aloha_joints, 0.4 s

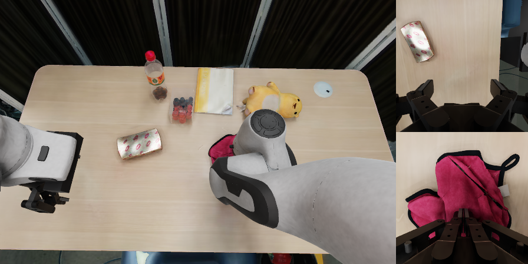R joints 14 13 -1 -146 0 161 51, 450 -154 54, 3 0 -100, -99 -10 -3, 1. L joints 1 -40 0 -154 1 113 46, 331 256 305, -1 2 -100, -100 2 1, 85. Camera 253 -19 788, 37 1 -93, 3 -100 1
[0.014, -0.695, -0.004, -2.687, 0.018, 1.977, 0.804, 1.00, 0.242, 0.229, -0.023, -2.553, 0.008, 2.818, 0.892, 0.02]

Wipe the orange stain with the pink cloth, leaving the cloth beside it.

[0.014, -0.695, -0.004, -2.687, 0.018, 1.977, 0.804, 1.00, 0.153, 0.302, -0.026, -2.474, 0.028, 2.776, 0.812, 0.00]
